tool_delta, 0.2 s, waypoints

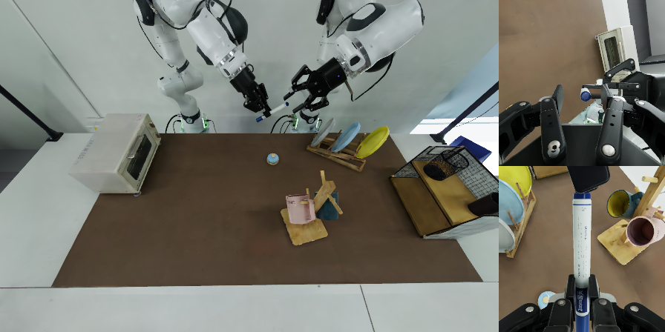R 70 412 545, 64 71 -28, -38 -1 -92, 14. L 138 355 514, -74 66 -9, -66 -71 26, 50. Camera 799, 1 80 60, 100 -1 0

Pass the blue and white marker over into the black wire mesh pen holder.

R523504505502501500486 L500500500500500500501
